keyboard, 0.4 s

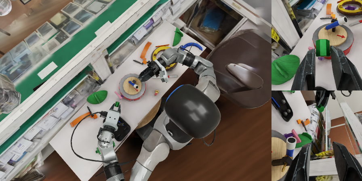R 25 734 237, -78 18 -61, -35 -92 18, 29. L -90 750 112, 20 38 90, 95 14 -27, 18. Camera 919, 0 97 24, 100 0 0

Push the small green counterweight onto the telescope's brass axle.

R> a39 r6 s41 i20 q6 j11 L> s1 x18
